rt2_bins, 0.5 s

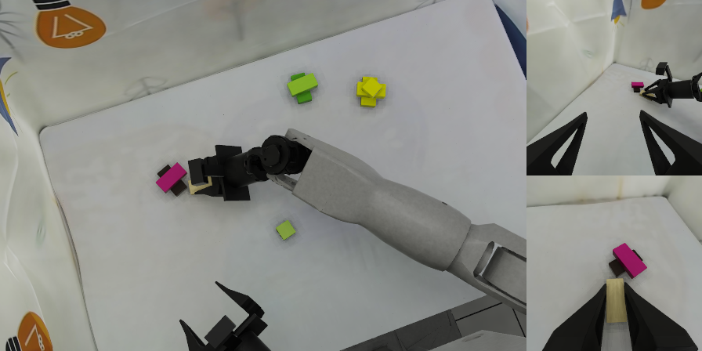R 527 230 24, 14 75 -64, 98 -18 0, 27. L 310 286 171, 84 40 -37, 43 -90 0, 80. Camera 295 185 1251, 17 -6 -98, -35 -94 0

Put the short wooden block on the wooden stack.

0 119 102 160 128 128 119 255 128 128 128 128 128 128 28
